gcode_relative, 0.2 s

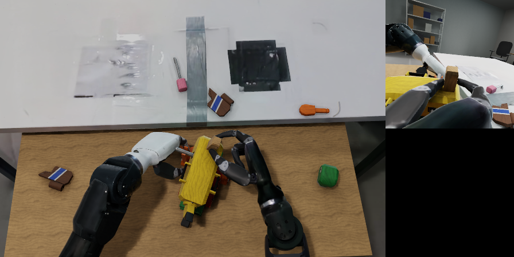R 467 -48 86, 27 96 1, 95 -27 17, 20, tips 0 105 169, 1 144 186, -13 98 116, -31 103 119, -51 105 116. L 462 14 -19, -10 -70 -71, 97 -23 9, 30, tips 36 91 174, 37 139 184, 37 94 119, 53 96 115, 70 102 112. Camera 126 -17 905, 42 2 -91, 4 -100 0

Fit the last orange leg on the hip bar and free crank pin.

T1 G91 G1 X0.0 Y0.0 Z0.0 A0.0 B0.0 C0.0 S0.0
T2 G91 G1 X1.0 Y4.8 Z4.5 A-0.1 B0.0 C-0.2 S35.8
T2 M100 (index) 0.0 0.9 0.2
